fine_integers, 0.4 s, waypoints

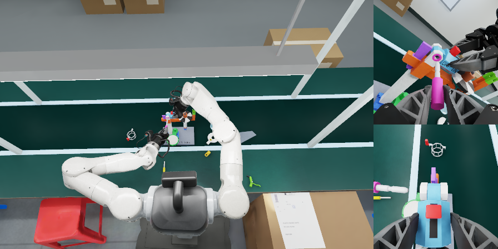R 561 42 290, -1 48 -88, 100 0 -1, 38. L 462 91 288, 87 -38 -32, -6 -73 68, 14. Camera -152 -30 1395, 50 0 -86, -2 -100 -1
56071,4230,29000,-19376,-19317,-4886,3790,46181,9069,28829,20846,4171,12469,1355

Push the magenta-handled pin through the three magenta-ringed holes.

56065,4192,28971,-19467,-19355,-4873,12,46999,8175,28843,20883,5038,12132,0
